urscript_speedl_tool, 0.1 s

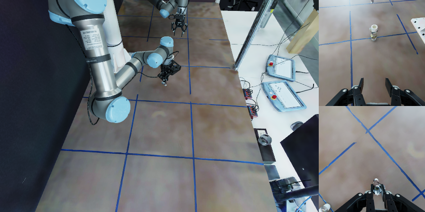R 39 884 846, 0 100 0, -72 0 -70, 24. L 160 861 1360, -9 93 -36, -97 0 25, 63. Camera 995, -1 82 57, 100 1 0

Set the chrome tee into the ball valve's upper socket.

speedl(in_tool([-0.138, -0.200, -0.083, 0.00, 0.00, 0.00]), a=5) # right
rq_move(255) # right
speedl(in_tool([0.000, 0.000, 0.000, 0.00, 0.00, 0.00]), a=5) # left
rq_move(74) # left
